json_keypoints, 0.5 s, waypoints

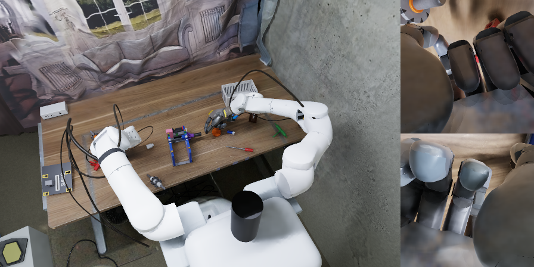R 525 -132 76, -45 64 -63, -67 22 71, 29, tips -50 -146 232, -47 -183 231, -8 -128 156, 13 -124 144, 20 -139 139. L 643 419 62, 68 2 -73, -45 80 -40, 0, tips -43 167 217, -45 171 217, -16 144 139, 0 148 130, 17 150 127. Camera -195 170 1238, 52 -19 -83, -34 -94 0
{"right": {"points": [579.0, -208.5, 151.1, 542.0, -137.6, 58.3, 508.8, -126.5, 93.0], "thumb": [-49.5, -145.6, 231.9], "index": [-47.0, -183.4, 231.1], "middle": [-8.1, -128.0, 156.0], "ring": [12.7, -124.2, 144.1], "little": [20.2, -139.3, 139.1]}, "left": {"points": [560.5, 417.1, 149.1, 638.1, 427.1, 57.6, 647.0, 411.1, 65.6], "thumb": [-43.4, 166.6, 216.7], "index": [-45.1, 170.7, 216.6], "middle": [-16.4, 143.7, 138.7], "ring": [0.4, 147.9, 129.7], "little": [17.3, 150.3, 126.5]}}

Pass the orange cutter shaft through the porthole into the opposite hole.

{"right": {"points": [578.7, -208.3, 151.4, 542.6, -137.7, 57.6, 507.8, -126.1, 94.1], "thumb": [-49.1, -146.4, 231.6], "index": [-46.7, -182.7, 230.9], "middle": [-8.1, -128.0, 155.9]}, "left": {"points": [569.3, 402.3, 118.5, 639.6, 427.8, 20.8, 664.3, 384.8, 42.4], "thumb": [-53.9, 151.3, 225.1], "index": [-52.2, 189.4, 225.0]}}
